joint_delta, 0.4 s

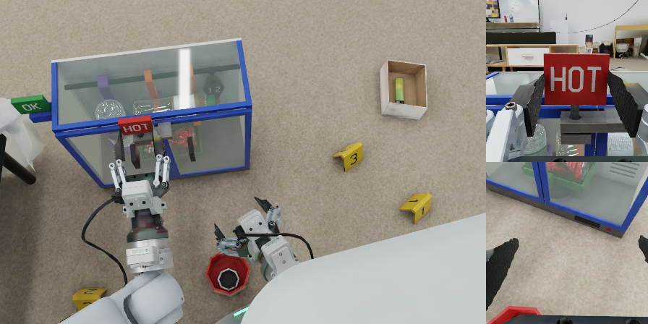R joints -56 61 -38 102 37 -8 49, 366 14 168, 79 25 -56, 30 -95 0, 100. L joints 36 -42 50 -101 -20 -34 -65, 493 154 381, 97 -12 19, -12 -99 0, 56. Camera 103 66 1172, 34 -9 -94, -25 -97 0

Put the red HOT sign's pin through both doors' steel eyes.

R500500500500500500500501 L504489501523505488500459
